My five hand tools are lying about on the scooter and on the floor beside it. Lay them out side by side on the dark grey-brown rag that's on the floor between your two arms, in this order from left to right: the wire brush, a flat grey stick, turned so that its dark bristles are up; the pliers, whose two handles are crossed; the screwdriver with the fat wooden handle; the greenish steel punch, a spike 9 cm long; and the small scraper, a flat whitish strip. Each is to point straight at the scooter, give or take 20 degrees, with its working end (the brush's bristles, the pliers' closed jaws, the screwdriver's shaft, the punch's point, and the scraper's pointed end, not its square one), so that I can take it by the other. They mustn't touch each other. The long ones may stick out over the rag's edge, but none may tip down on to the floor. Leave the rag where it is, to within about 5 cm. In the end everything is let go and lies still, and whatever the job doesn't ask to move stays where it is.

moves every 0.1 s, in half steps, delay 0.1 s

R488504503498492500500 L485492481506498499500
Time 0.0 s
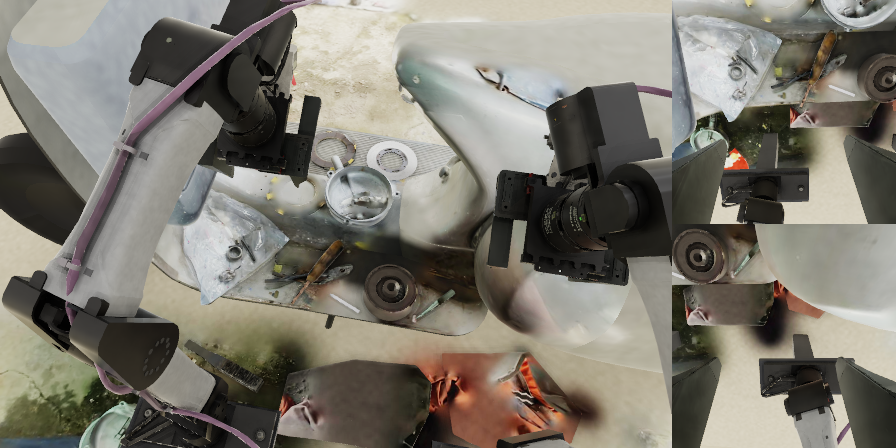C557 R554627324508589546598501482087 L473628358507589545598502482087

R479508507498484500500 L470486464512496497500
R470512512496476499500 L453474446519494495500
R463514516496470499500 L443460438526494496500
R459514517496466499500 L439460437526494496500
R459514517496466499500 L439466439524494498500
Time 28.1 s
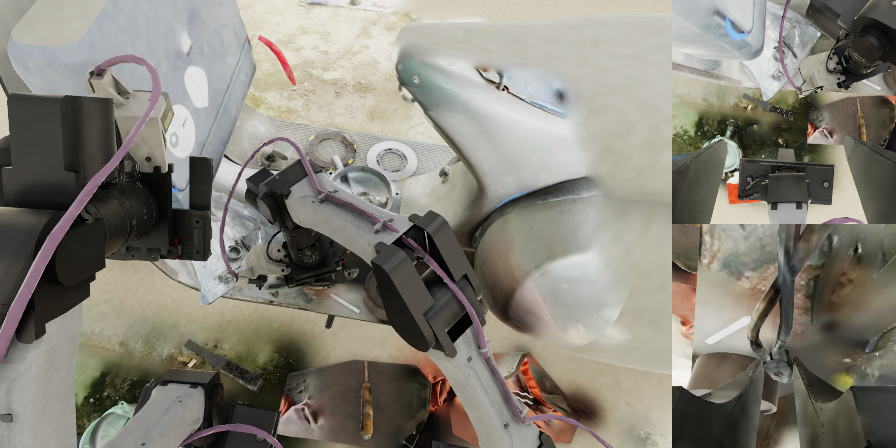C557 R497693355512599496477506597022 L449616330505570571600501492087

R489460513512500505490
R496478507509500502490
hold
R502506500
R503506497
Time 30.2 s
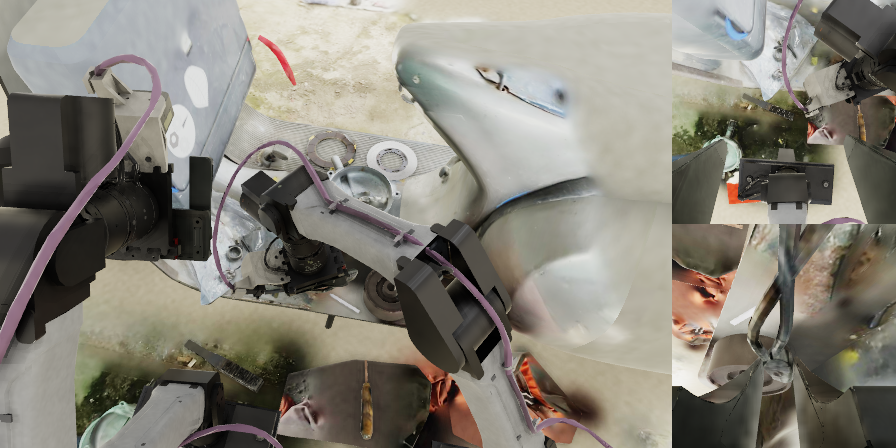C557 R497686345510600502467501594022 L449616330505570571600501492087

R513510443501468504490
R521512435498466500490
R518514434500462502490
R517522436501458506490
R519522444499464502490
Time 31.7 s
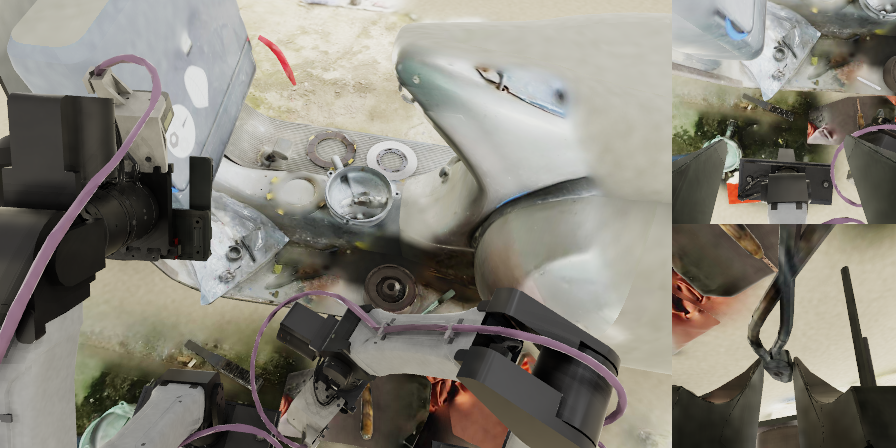C557 R504709318496599511417491555022 L449616330505570571600501492087

R497592472489458490490
R499588473489460488490
R500592477488458486490
R492594484491456488490
R494586485491460488490
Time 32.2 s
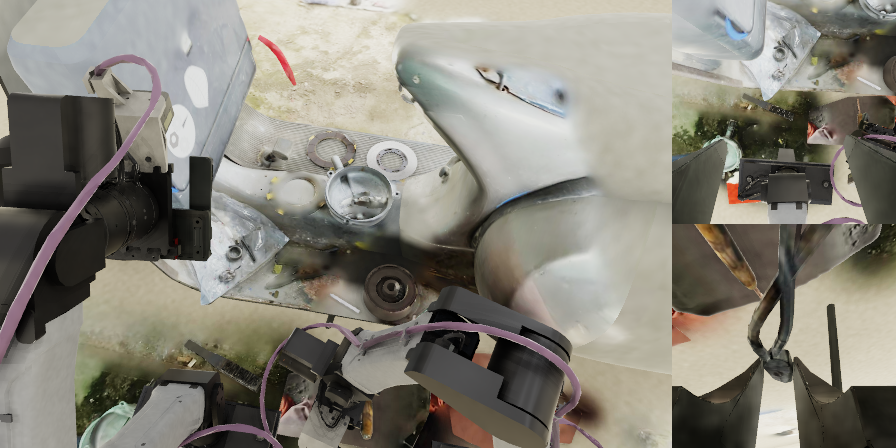C557 R501725316496599510406493532022 L449616330505570571600501492087

R499586486490460486490
R493588496493458487490
R493580496493462487490
R489572499493470489490
R483560504495476495490
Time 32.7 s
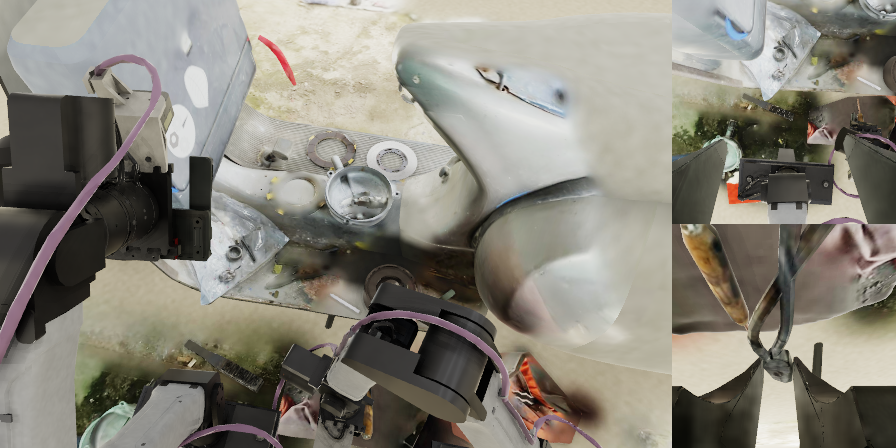C557 R501737315501600507401500514022 L449616330505570571600501492087

R485558506497480497490
R494554501497484495490
R500546500494488493490
R500540500495492495490
R500536502497494497490
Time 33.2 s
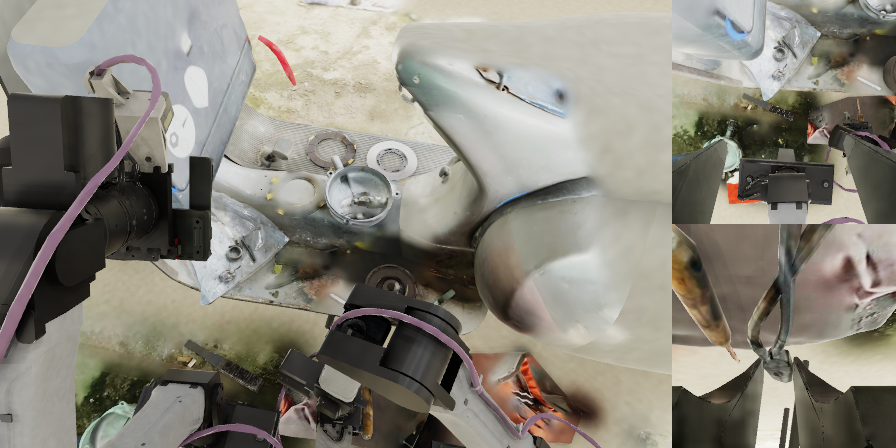C557 R498744316500600507400500506022 L449616330505570571600501492087

R502538500497496497490
R506538499495496495490
R506538499495498495490
R504536499495498497490
R504532499
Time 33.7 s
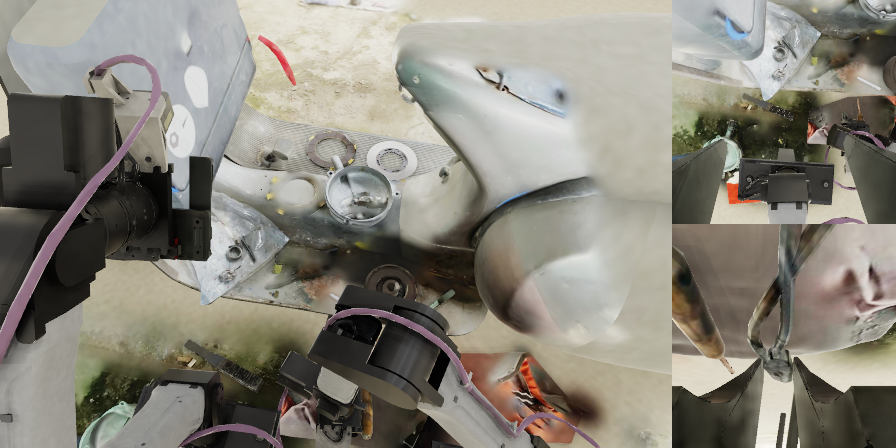C557 R498748317500600507400500506022 L449616330505570571600501492087

R506526499495498495490
R506524499495498495490
R505522497495498497490
R509522496495496495490
R511524495495498495490
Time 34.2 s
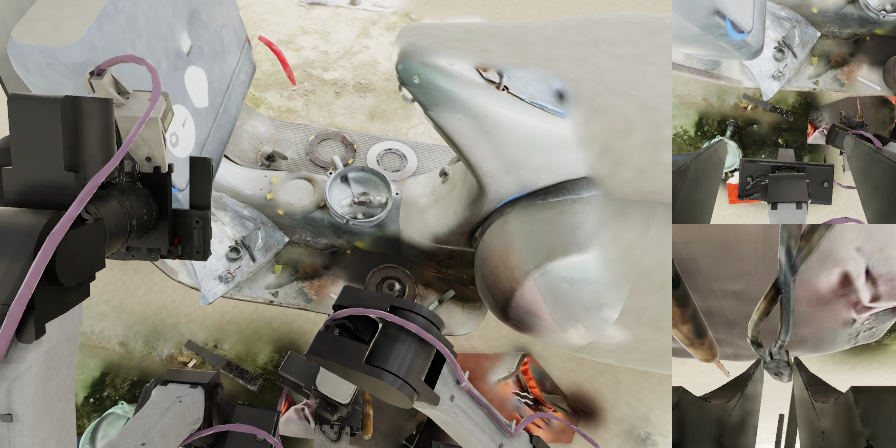C557 R498749317500600507400500505022 L449616330505570571600501492087

R507518496495498497490
R501510498
R498504500
hold
hold
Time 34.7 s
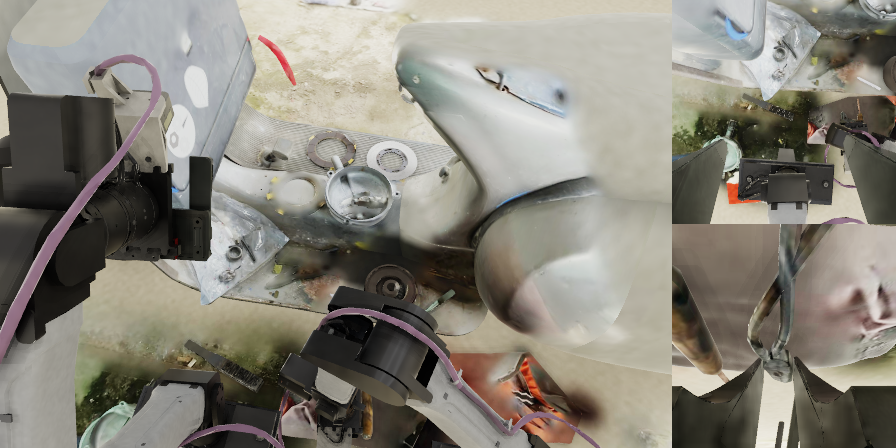C557 R499751316501600505400501504022 L449616330505570571600501492087

hold
hold
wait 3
R500500500500500498522
R500500500500500498522
R500500500500500500519
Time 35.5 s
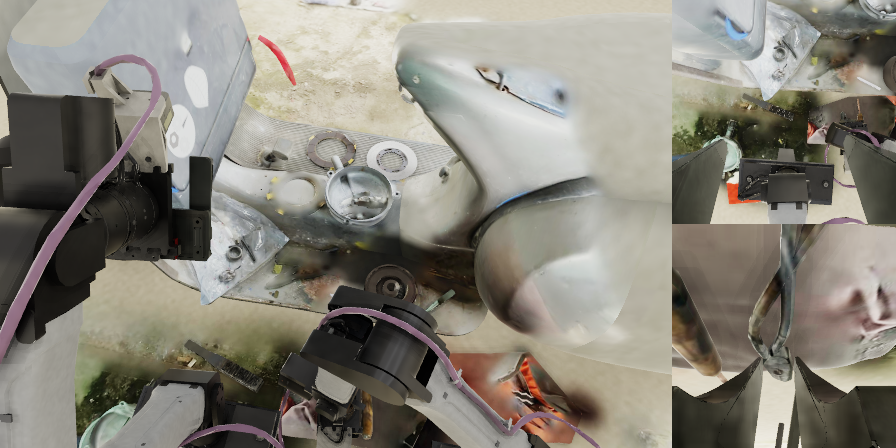C557 R498751316501600505400500504042 L449616330505570571600501492087

R504500499
R507500496
R507500496
R507500496
R507478496
R507456494
R498442500500504502500
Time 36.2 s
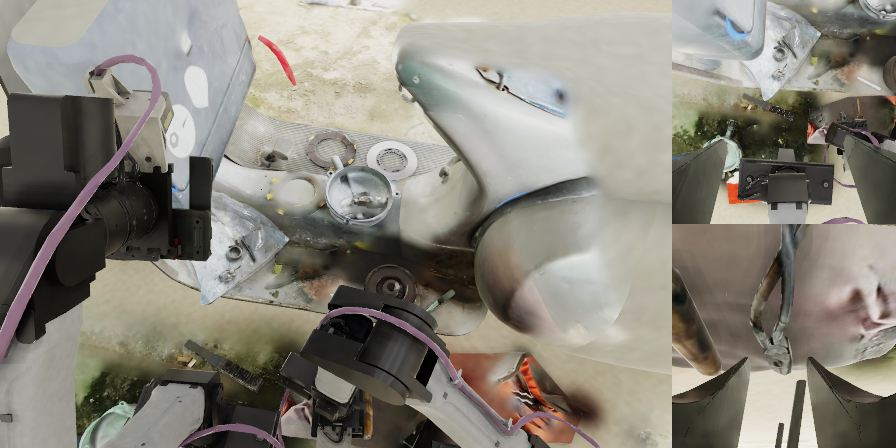C557 R501750315504600503400504504043 L449616330505570571600501492087

R480434511504506507500
R476446520505518511500
R481460523503528512500
R481470530501540514500
R472470536502548516500
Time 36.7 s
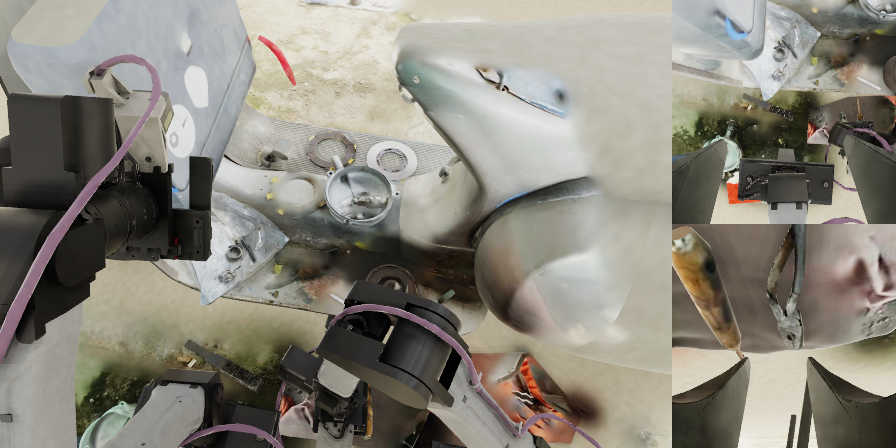C557 R501744317504600503401503517043 L449616330505570571600501492087

R465470540503554520500
R465472540503556520500
R466476537503558520500
R466478537502558518500
R465484534502560518500
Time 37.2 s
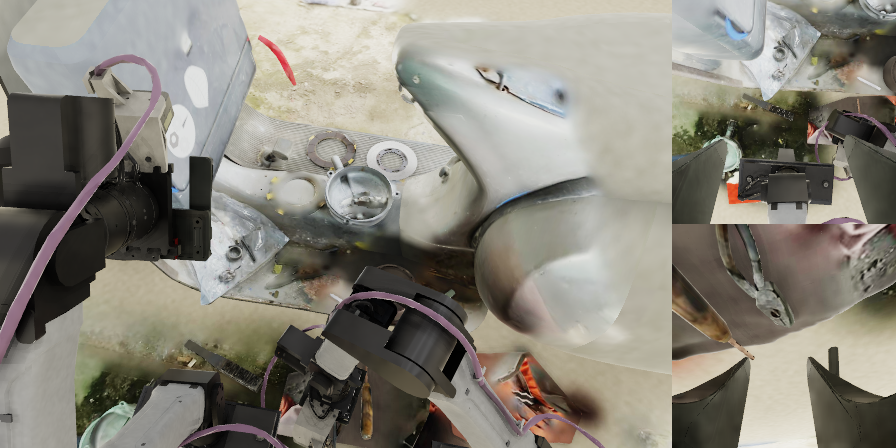C557 R498742323497600504411495545043 L449616330505570571600501492087

R464488530502560516500
R465496523501560514500
R464502519501560512500
R461508516500560510500
R456510515500560510500
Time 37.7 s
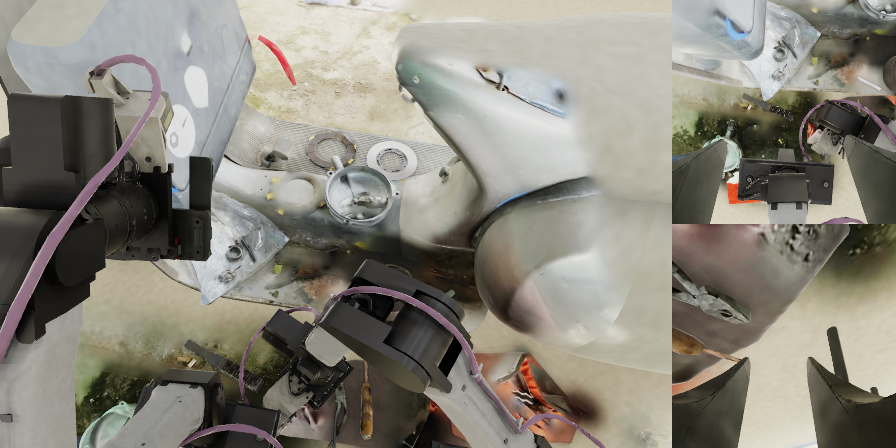C557 R491741328491599508432488572043 L449616330505570571600501492087

R448512513502560510500
R443514510504560509500
R433518504506560509505
R428520502506560507505
R424524501506562507500
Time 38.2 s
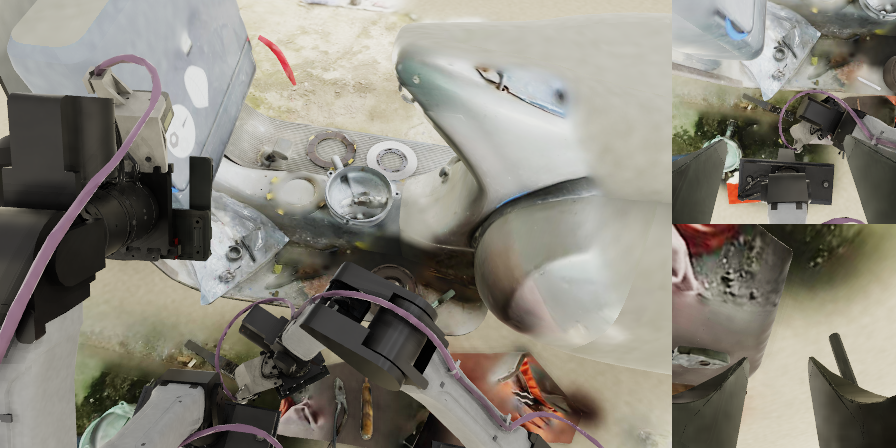C557 R480746330490599511461486591047 L449616330505570571600501492087

R418526502508562508500
R416528501508562508500
R413530497506562509500
R438520499506548507500
R436518500506548509500
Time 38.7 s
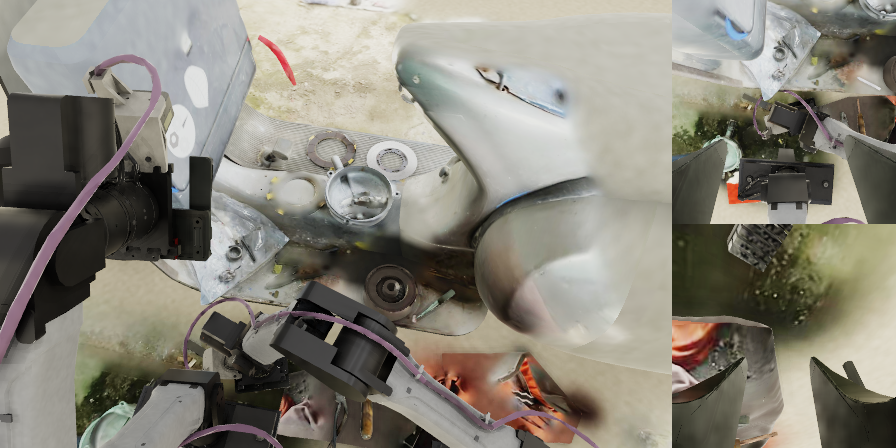C557 R465753330491598516494484598047 L449616330505570571600501492087

R430518499506550509500
R415520499507554513500
R418516494508554515500
R441508496507542513500
R448496499508540515500
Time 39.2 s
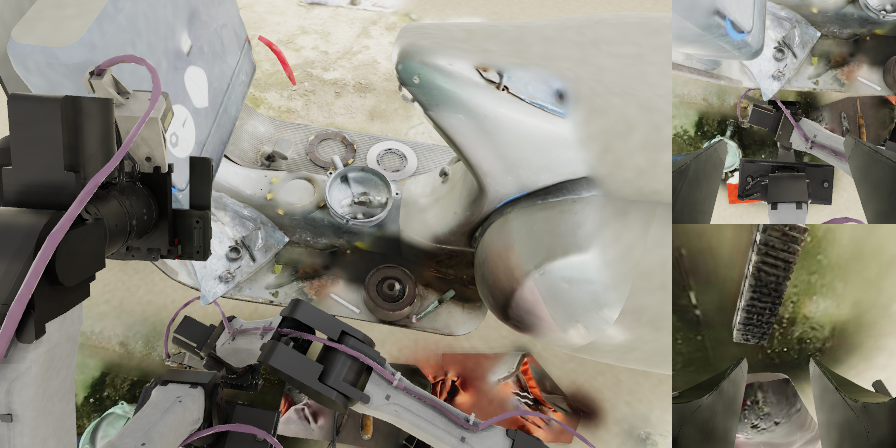C557 R452757330491598519524484596047 L449616330505570571600501492087

R452490500506540515500
R454488499506536515500
R458490498506534515500
R464494497505530513500
R467496498507528511500
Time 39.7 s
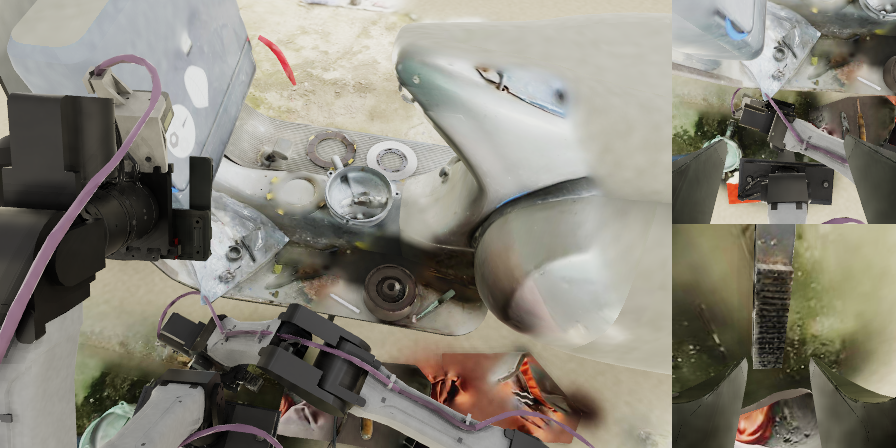C557 R447755331488597521543486589047 L449616330505570571600501492087

R471504499506522509500
R475508500506516507500
R480512501505512505500
R480514503507510504500
R482508502507508502500
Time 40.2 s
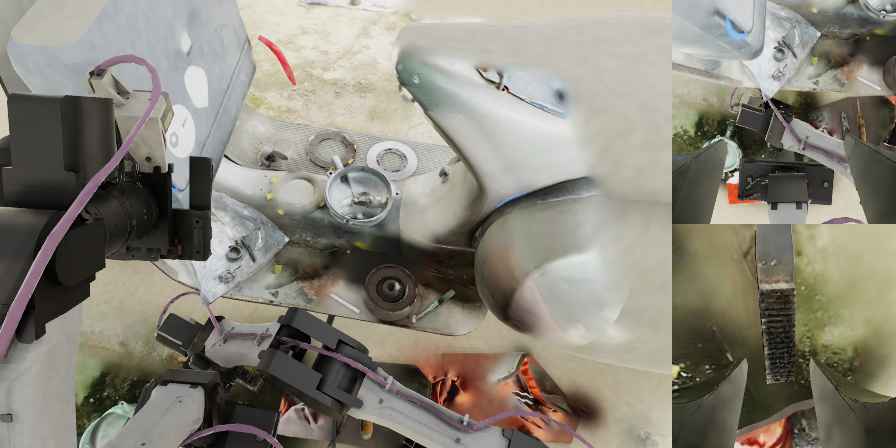C557 R444757331486596523551487585047 L449616330505570571600501492087

R484502502507506502500
R486496501507504502500
R486494501507502502500
R486494501507502502500
R486494501507502502500
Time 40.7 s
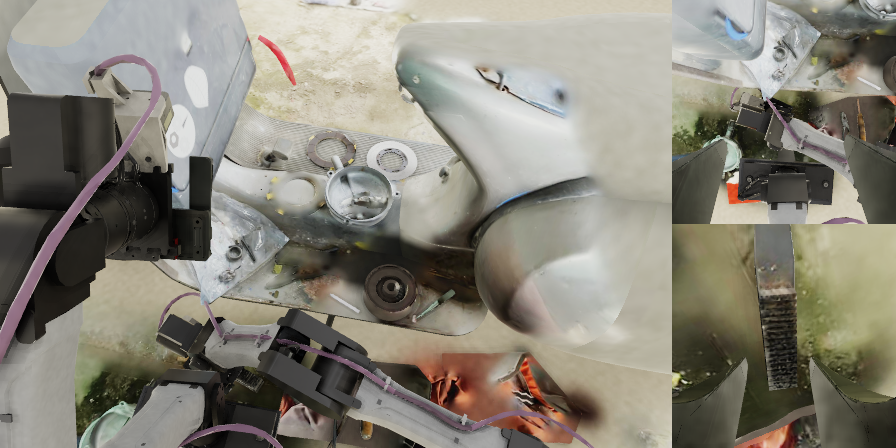C557 R444758331487596523552487584047 L449616330505570571600501492087

R486494501507502502500
R490496500
R494500501
hold
hold
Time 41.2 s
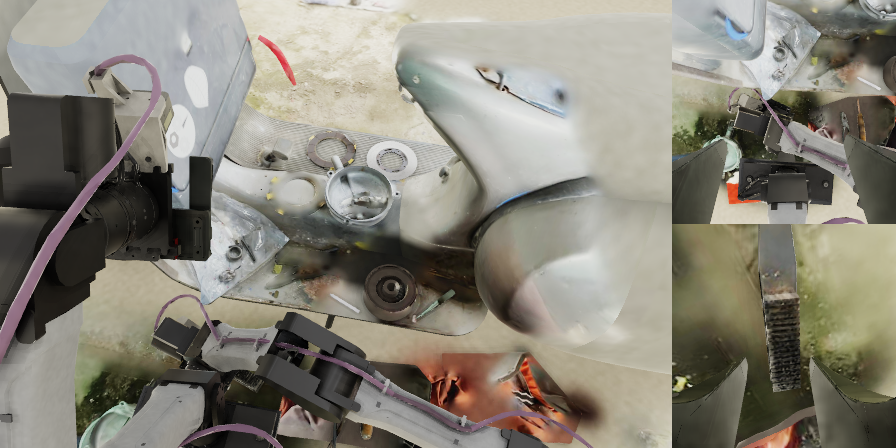C557 R442757331486596526553485583047 L449616330505570571600501492087

hold
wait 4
R495504505
R488508511
R493518512
R500526510
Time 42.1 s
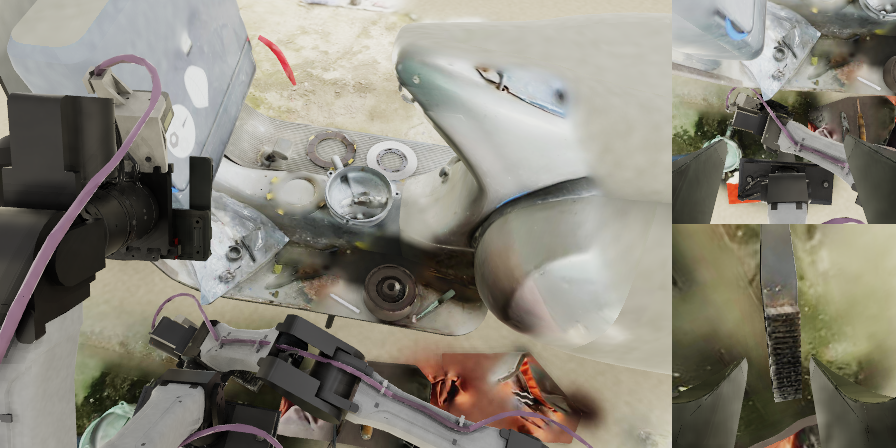C557 R439759332484595527553485583047 L449616330505570571600501492087

R506528507
R507524504
R506516507
R504512507
R504512509
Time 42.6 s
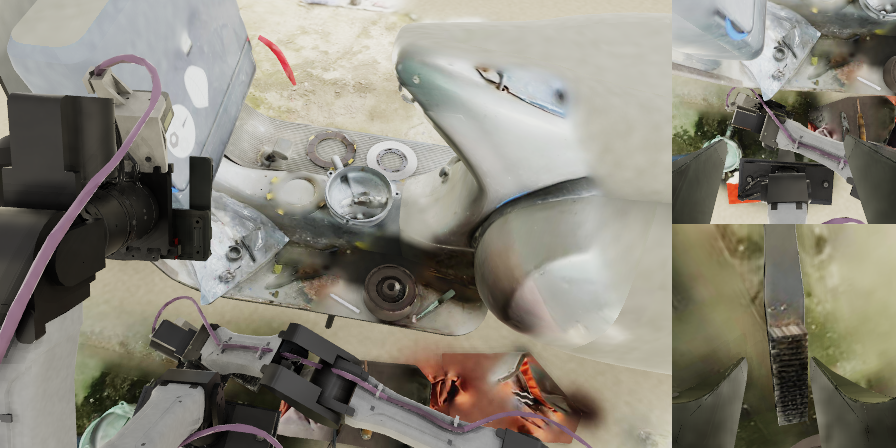C557 R438764333485595527553485583047 L449616330505570571600501492087

R506516509
R510516508
R512510507
R512504507
R510500508
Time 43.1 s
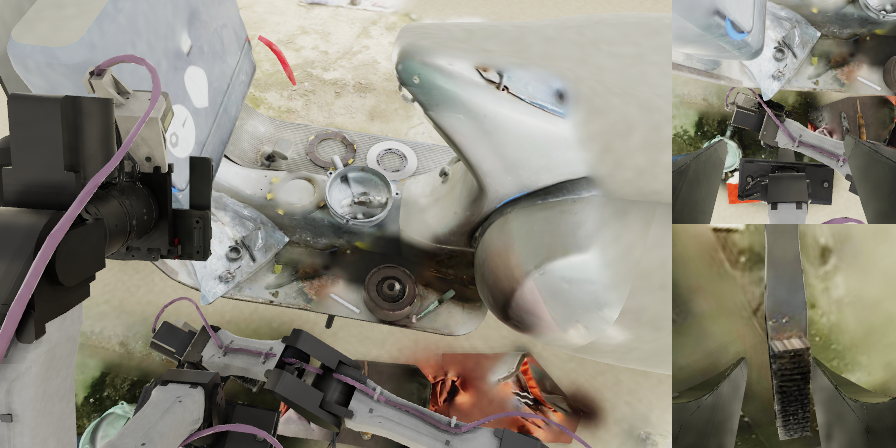C557 R437766333484595527553485583047 L449616330505570571600501492087

R512500505
R514502505
R512502505
R509502502
R506502499
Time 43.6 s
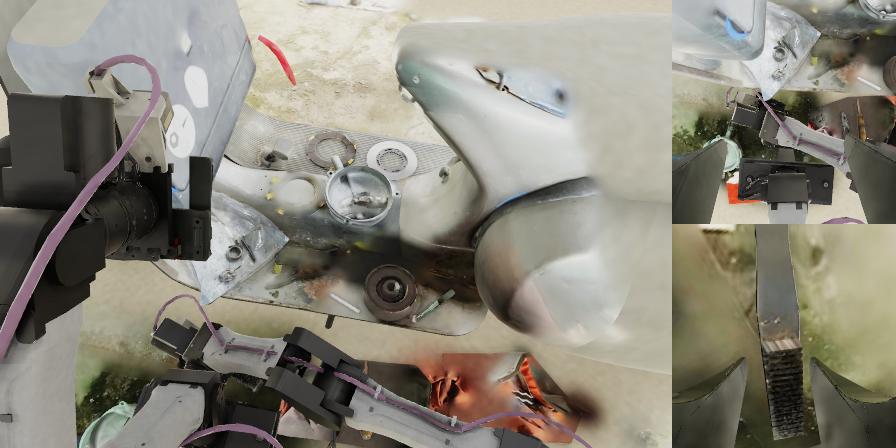C557 R439766335486595527553485583047 L449616330505570571600501492087

R501502496
R499502496
R499502496
R499502496
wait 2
R500506498498500500494
R500512498498500500494
R500510498500500500460
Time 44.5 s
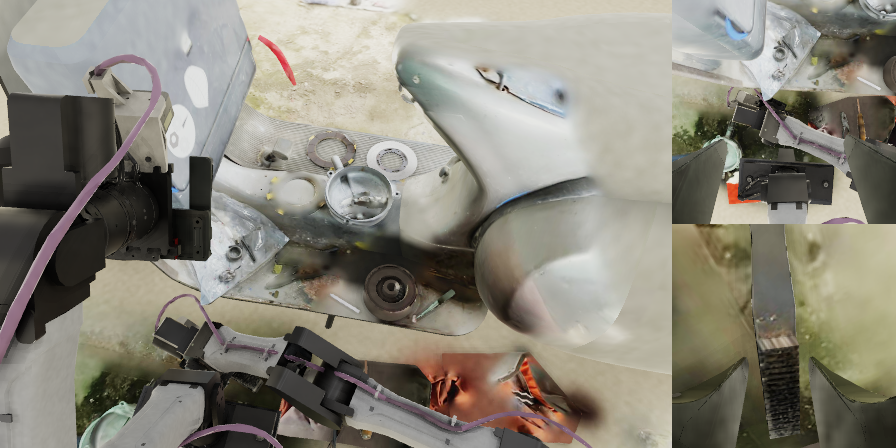C557 R439766334486596526553485584042 L449616330505570571600501492087

R500510500500500500460
R502508500500500500472
R502508500500502500472
R502508500500502498472
R505492495
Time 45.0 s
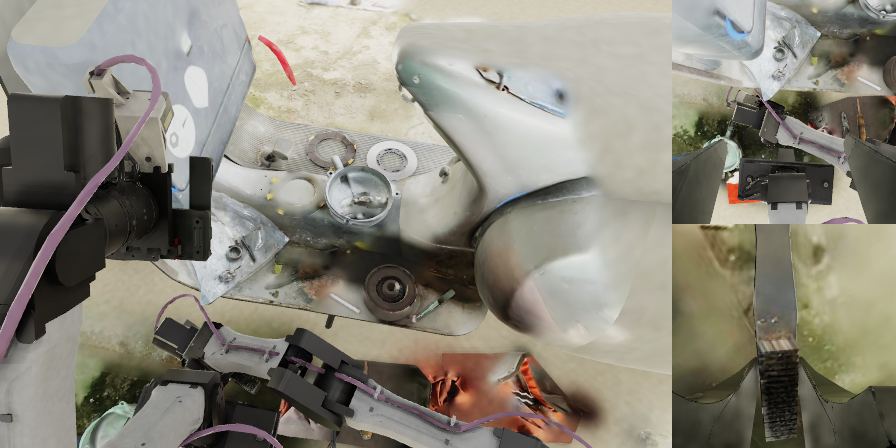C557 R439766334486596526553485584028 L449616330505570571600501492087

R508478492
R516448482
R520420474
R508424483
R479426497504502509490
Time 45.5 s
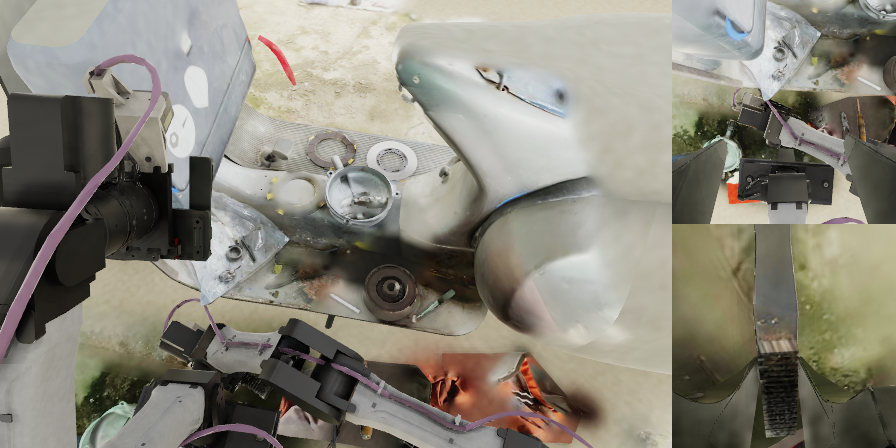C557 R447765330492597523552485584028 L449616330505570571600501492087

R460434506508500515490
R459436508507500513490
R459436508507500513490
R459434508507500513490
R461438510505502511490
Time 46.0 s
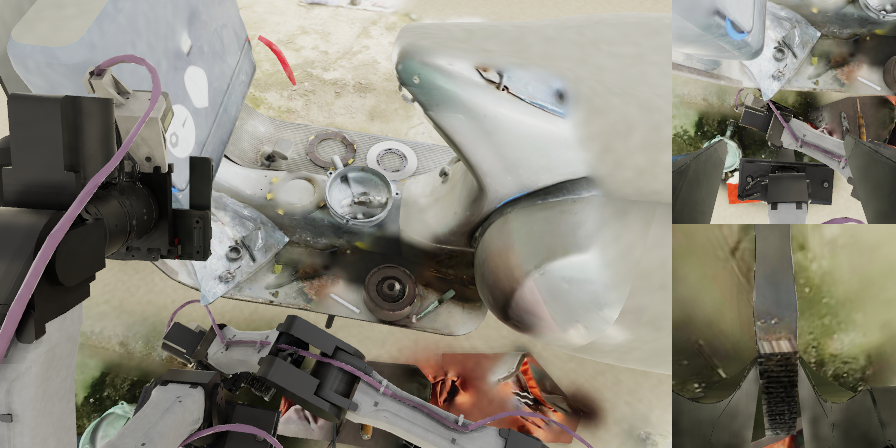C557 R446762330490597524552485584028 L449616330505570571600501492087

R469452510504502509490
R484474508503502505490
R495492505
hold
hold
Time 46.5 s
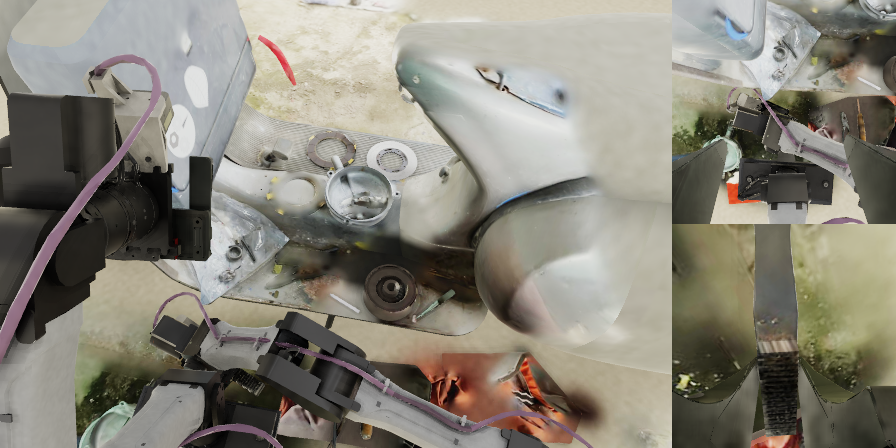C557 R442756331486596525553486583028 L449616330505570571600501492087

R500478502501496498490
R500454500501492496490
R499424504502478491490
R494404510503466489490
R505406513505456488490
R515416517506450492490
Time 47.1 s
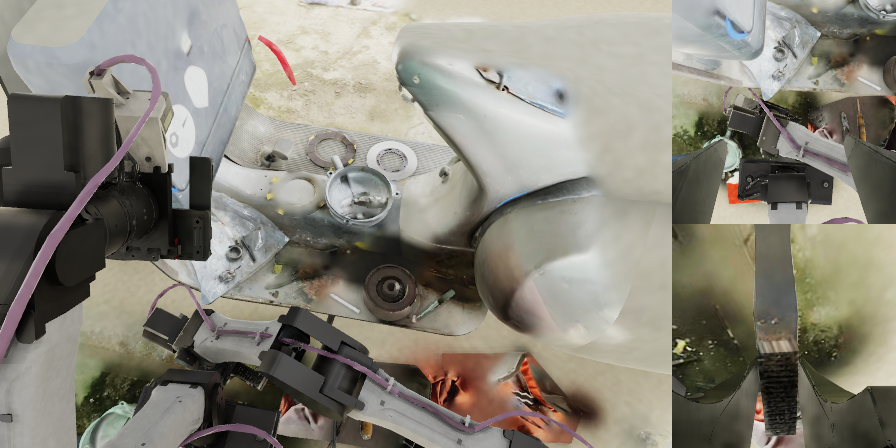C557 R443742332490597524541482590028 L449616330505570571600501492087

R545436514505446488490
R567460514503442487490
R588486513500442485490
R599502516498442484490
R603512517496442484490
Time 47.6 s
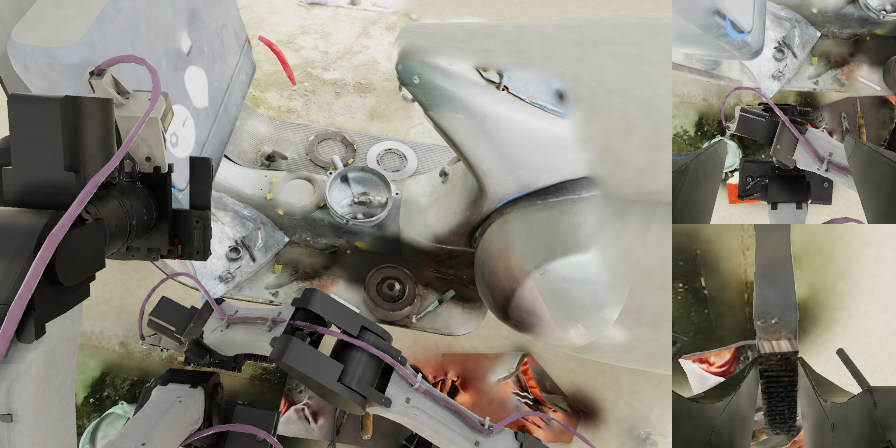C557 R454733333487596525512477596028 L449616330505570571600501492087

R600514514495440487490
R567512506494454491490
R564516498492452494490
R565520496493450498490
R581524488492444494490
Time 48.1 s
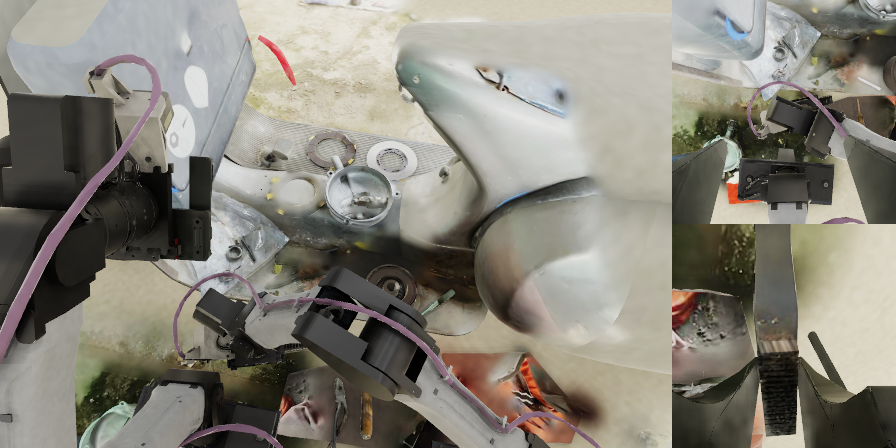C557 R470734335485597520481477595028 L449616330505570571600501492087

R585528487492442492490
R575530479492440494490
R567532471490438494490
R557534463488438495490
R547534459487438497490
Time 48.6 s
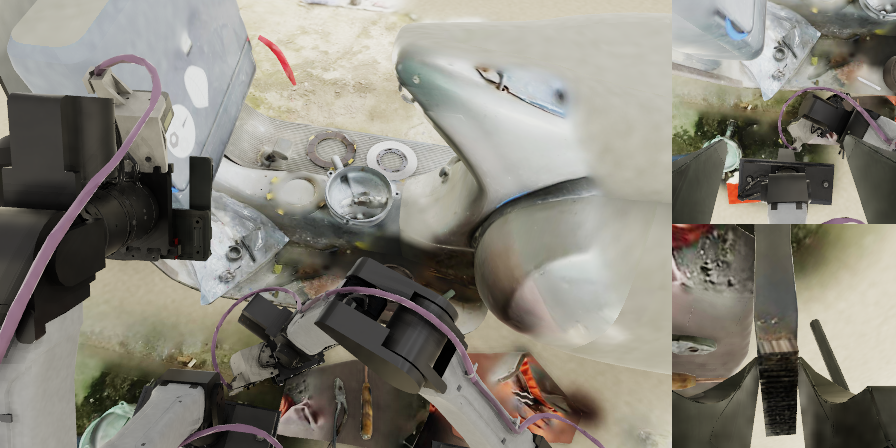C557 R484738332483598513450481584028 L449616330505570571600501492087

R537532458487440497490
R530530455485440500490
R520526456484442500490
R516522457484444500490
R510518458482448501490
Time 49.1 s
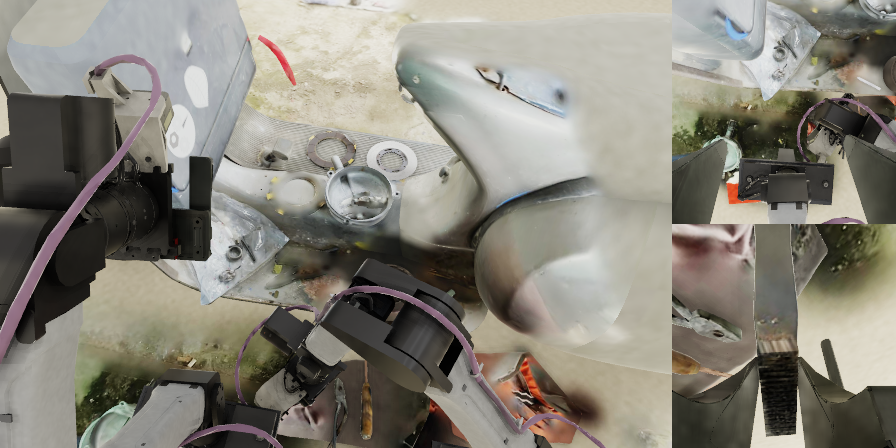C557 R488741326483598503427485567028 L449616330505570571600501492087

R512516456479448499490
R505514455477448498490
R499510455477446498490
R486506462477446500490
R475506467478448501490
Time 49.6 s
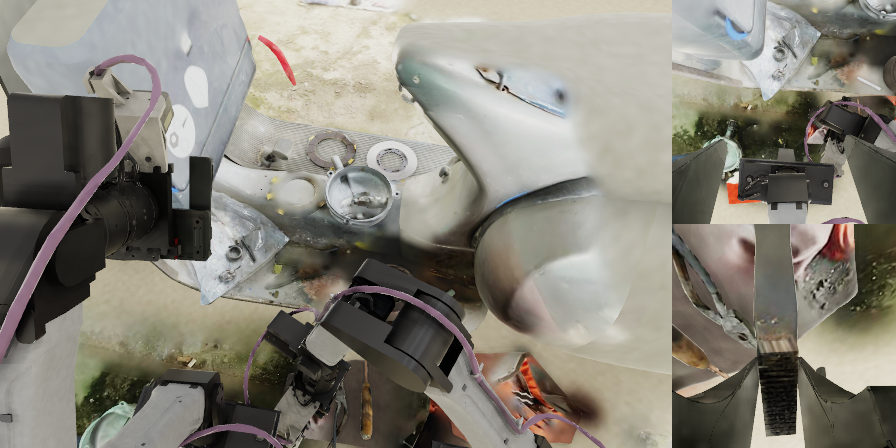C557 R490741320489599488410495543028 L449616330505570571600501492087

R475514467478452501490
R481522464477456500490
R492542461479468499490
R502556460483478496490
R511560462484484496490
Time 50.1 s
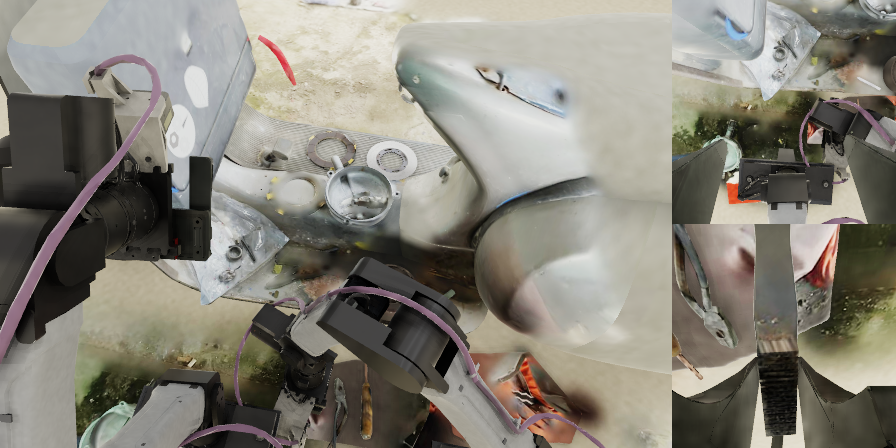C557 R484740319492598480403497523028 L449616330505570571600501492087

R512556466484490496490
R509550471487492497490
R508550473487494499490
R509550471487494497490
R511552470487496497490
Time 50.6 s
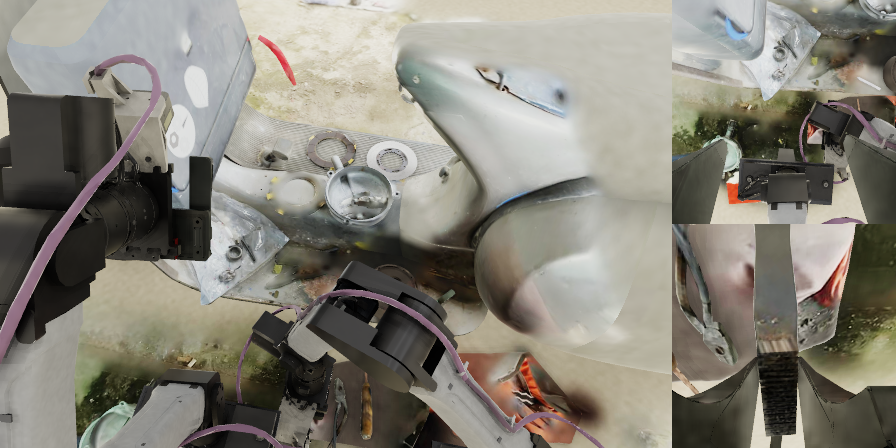C557 R484744317493598479402498521028 L449616330505570571600501492087

R511548470487496497490
R511540470487496497490
R512536472487496497490
R512534472487496497490
R512534474487496497490
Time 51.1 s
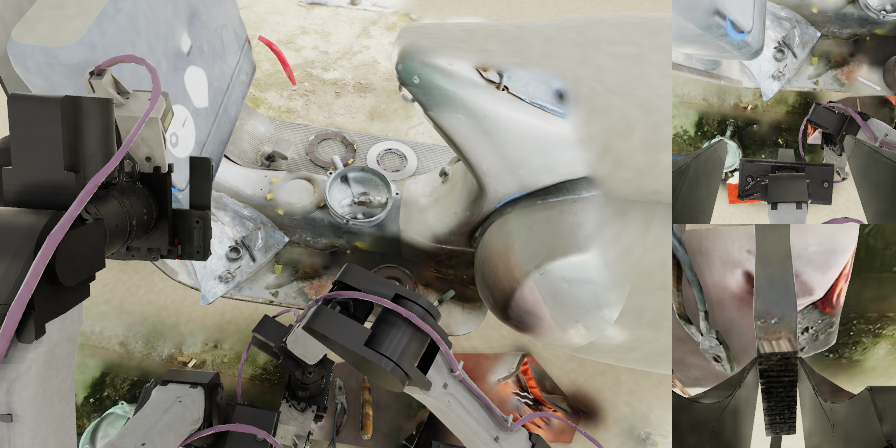C557 R484746317494598479402498520028 L449616330505570571600501492087

R514534474487496497490
R513528476489498497490
R506516484494498500490
R502506491
R501504496
